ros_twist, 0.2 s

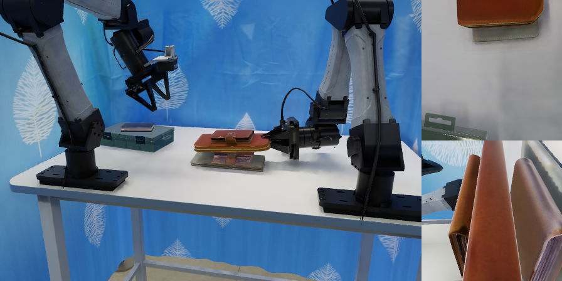R 217 -83 63, -24 97 -7, 3 -6 -100, 13. L 205 193 161, 10 -48 -87, -99 3 -13, 97. Camera -656 -136 320, 94 21 -28, 22 -98 0

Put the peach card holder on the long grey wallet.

right_twist: {linear: {x: 0.001, y: -0.001, z: -0.010}, angular: {x: -0.04, y: 0.02, z: 0.01}}
right_gripper: {position: 0.013}
left_twist: {linear: {x: 0.000, y: 0.000, z: 0.000}, angular: {x: 0.00, y: 0.00, z: 0.00}}
left_gripper: {position: 0.098}
